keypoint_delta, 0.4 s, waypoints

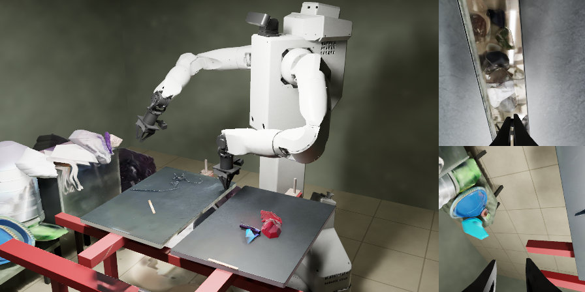R -366 668 1932, -48 87 3, 59 35 -73, 25. L 31 822 1738, 0 100 0, 82 -1 -58, 3. Camera 875, 0 34 94, 100 0 0

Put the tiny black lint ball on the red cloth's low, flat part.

R500500500497498503503501496 L620500381497501503504500498
